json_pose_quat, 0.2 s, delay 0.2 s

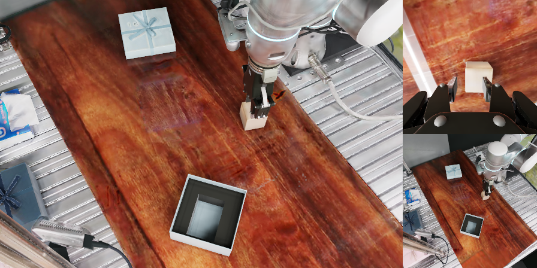R 257 154 113, 0 0 -100, -25 -97 0, 40. Camera 630 549 998, -23 -39 -89, -89 46 2
{"arm": {"position": [0.257, 0.154, 0.113], "rotation": [0.001, 0.992, -0.128, 0.000], "gripper": 0.040}}

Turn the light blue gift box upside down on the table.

{"arm": {"position": [0.261, 0.160, 0.114], "rotation": [-0.006, 0.990, -0.142, -0.007]}}
